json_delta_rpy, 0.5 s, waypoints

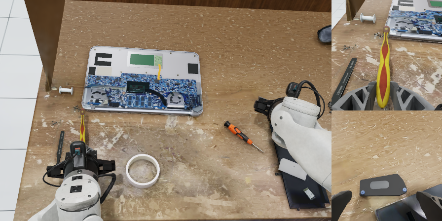R 536 -426 41, 64 -26 -72, -38 -93 0, 78. L 418 101 43, 82 6 -57, 7 -100 0, 14. Camera 5 2 850, 55 -12 -83, -7 -99 10

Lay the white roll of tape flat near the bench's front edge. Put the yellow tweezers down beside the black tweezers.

{"right": {"position": {"x": 0.0, "y": -0.1, "z": -0.1}, "rotation": {"roll": 0.0, "pitch": 0.0, "yaw": 0.1}, "grip": 0.96}, "left": {"position": {"x": -10.6, "y": -1.4, "z": -19.8}, "rotation": {"roll": 0.2, "pitch": -1.0, "yaw": -0.7}, "grip": 0.00}}
